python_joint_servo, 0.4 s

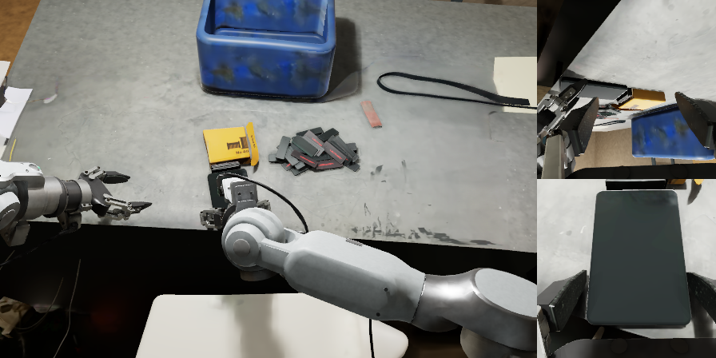R joints 1 69 -54 85 107 -22 60, 627 33 5, 60 11 -79, 18 -98 0, 96. L joints -48 -40 114 -82 90 -3 -25, 623 220 86, 47 -58 -66, 77 63 0, 74. Camera 145 1 850, 55 -5 -83, -3 -100 4
right.servo_j([0.020, 1.198, -0.942, 1.484, 1.868, -0.388, 1.039])
right.gripper.move(0.096)
left.servo_j([-0.839, -0.706, 1.996, -1.433, 1.572, -0.049, -0.439])
left.gripper.move(0.074)

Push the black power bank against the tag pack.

right.servo_j([0.082, 1.194, -0.921, 1.509, 1.939, -0.420, 1.085])
right.gripper.move(0.100)
left.gripper.move(0.075)
